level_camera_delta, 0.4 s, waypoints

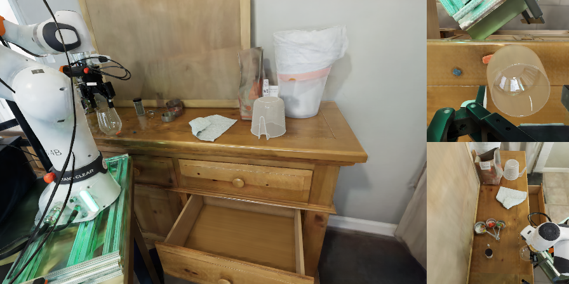R -488 235 839, 1 100 0, -96 1 29, 84. Camera 355, -5 47 88, 100 10 0

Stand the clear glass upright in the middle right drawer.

R502535501501501501501
